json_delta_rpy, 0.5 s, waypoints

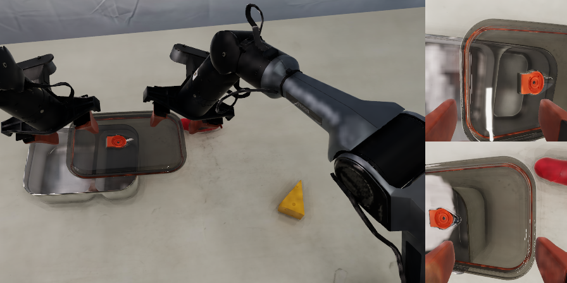R 379 21 126, 7 47 -88, -2 -88 -47, 70. L 373 201 140, 15 -21 -97, 4 -97 22, 70. Camera -12 -3 729, 49 -6 -87, -12 -99 0

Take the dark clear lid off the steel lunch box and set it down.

{"right": {"position": {"x": 9.8, "y": -8.6, "z": -10.0}, "rotation": {"roll": -1.0, "pitch": 2.1, "yaw": 1.0}, "grip": 0.70}, "left": {"position": {"x": 10.7, "y": 4.6, "z": 3.2}, "rotation": {"roll": 0.4, "pitch": 0.9, "yaw": -0.1}, "grip": 0.70}}
